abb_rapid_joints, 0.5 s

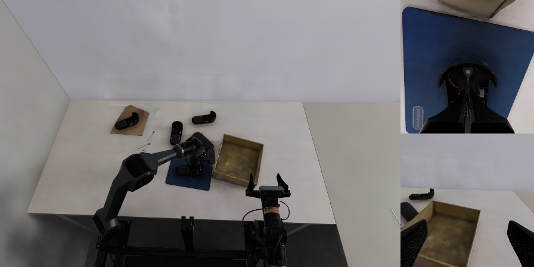R joints -2 0 -2 0 16 -2, 184 -304 207, 98 -1 -17, -1 -100 4, 100. L joints -48 123 -93 0 63 38, 284 -19 45, -1 1 -100, -100 -4 1, 1. Camera -166 -36 1053, 54 -1 -84, 2 -100 2
T_ROB_R: MoveAbsJ [-2.0,0.4,-1.7,-0.2,15.9,-1.8], vmax, fine, tool0;
T_ROB_R: g_MoveTo 99.8;
T_ROB_L: MoveAbsJ [-48.3,123.4,-93.3,0.3,62.8,38.4], vmax, fine, tool0;
T_ROB_L: g_MoveTo 0.7;

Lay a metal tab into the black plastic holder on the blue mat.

T_ROB_R: MoveAbsJ [-1.1,3.0,-3.3,-0.5,16.7,-0.6], vmax, fine, tool0;
T_ROB_L: g_MoveTo 13.7;
